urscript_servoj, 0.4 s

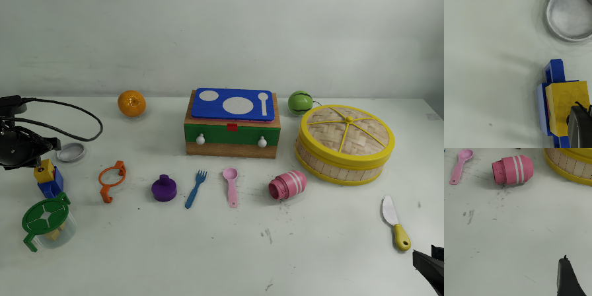R joints 23 24 -15 -15 31 19, 186 -252 171, 80 20 -56, 23 -97 0, 22. L joints 12 101 -66 2 26 -5, 432 392 104, 51 13 -85, 26 -96 1, 4. Camera 12 19 520, 74 -1 -67, -1 -100 1
servoj([0.4081, 0.4175, -0.2563, -0.2703, 0.5461, 0.3265]) # right
rq_move(198) # right
servoj([0.2154, 1.7701, -1.1445, 0.0283, 0.4482, -0.0883]) # left
rq_move(245) # left

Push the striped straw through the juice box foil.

rq_move(196) # right
servoj([0.2094, 1.7811, -1.1432, 0.0464, 0.4496, -0.0987]) # left
rq_move(255) # left
